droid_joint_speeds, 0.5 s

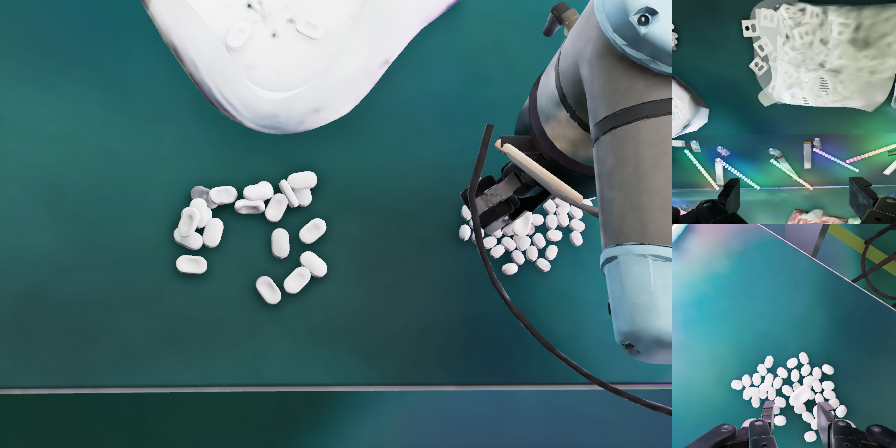R joints 92 -93 142 -139 -90 -30, 330 -161 29, 0 0 -100, -53 85 0, 39. L joints 72 -126 112 -102 -82 -17, 371 362 418, 47 0 -88, -1 100 0, 87. Camera 96 41 790, 27 -8 -96, 0 -100 9

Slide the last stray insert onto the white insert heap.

[0.01, -0.02, 0.03, -0.02, 0.00, -0.45, 0.56, 0.00, 0.00, 0.00, 0.00, 0.00, 0.00, 0.00]
